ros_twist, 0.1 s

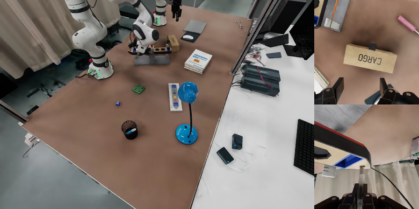R 125 -278 169, -81 20 -55, -26 -97 3, 11. L 357 109 282, 0 0 -100, -77 64 0, 64. Camera 856 -1152 849, -28 52 -81, 88 47 -1

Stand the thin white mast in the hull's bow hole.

right_twist: {linear: {x: -0.005, y: -0.002, z: -0.021}, angular: {x: 0.03, y: -0.09, z: -0.01}}
right_gripper: {position: 0.000}
left_twist: {linear: {x: 0.000, y: 0.000, z: 0.000}, angular: {x: 0.00, y: 0.00, z: 0.00}}
left_gripper: {position: 0.063}
